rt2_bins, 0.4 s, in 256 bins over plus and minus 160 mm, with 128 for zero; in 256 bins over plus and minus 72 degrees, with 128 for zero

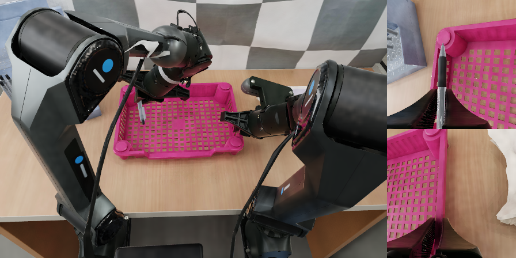R 239 -132 43, 50 34 -80, 4 -93 -37, 7. L 289 102 95, 27 53 -80, 15 -85 -51, 9. Camera -192 1 581, 62 -3 -78, -2 -100 2

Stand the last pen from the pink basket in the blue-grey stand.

0 128 128 128 128 128 128 252 143 157 141 152 166 84 246
